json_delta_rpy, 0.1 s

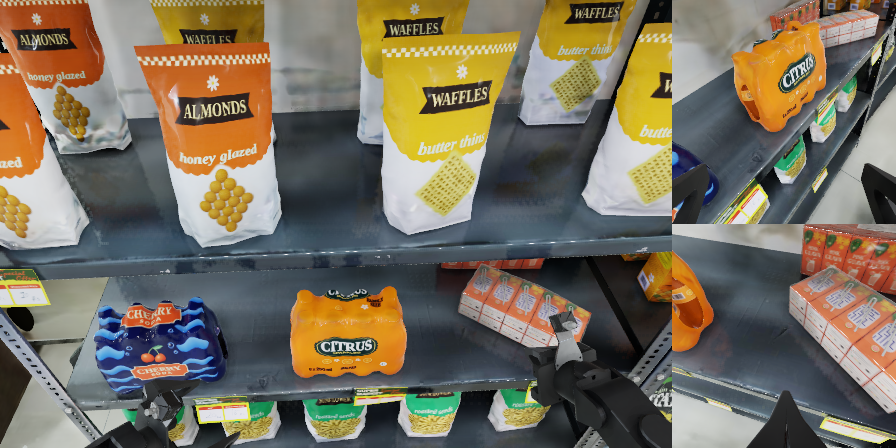R 420 -296 155, 80 25 -54, 29 -96 -1, 0. L 327 211 190, 66 -66 -35, -74 -65 -16, 99. Camera -14 29 869, 73 -1 -68, -4 -100 -2

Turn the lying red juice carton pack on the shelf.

{"right": {"position": {"x": 1.6, "y": -11.7, "z": -4.7}, "rotation": {"roll": 0.2, "pitch": 0.0, "yaw": -2.7}}, "left": {"grip": 1.00}}
